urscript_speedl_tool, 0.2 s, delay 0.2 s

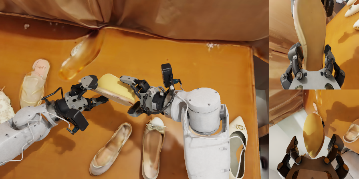R -27 679 267, -80 45 39, 22 84 -50, 110. L -109 724 299, 89 -13 43, 32 86 -39, 73. Camera 911, 0 92 38, 100 0 0

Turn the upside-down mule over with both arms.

speedl(in_tool([-0.001, -0.002, 0.002, 0.01, 0.00, 0.00]), a=5) # right
rq_move(108) # right
speedl(in_tool([0.000, 0.000, 0.000, 0.00, 0.00, 0.00]), a=5) # left
rq_move(185) # left
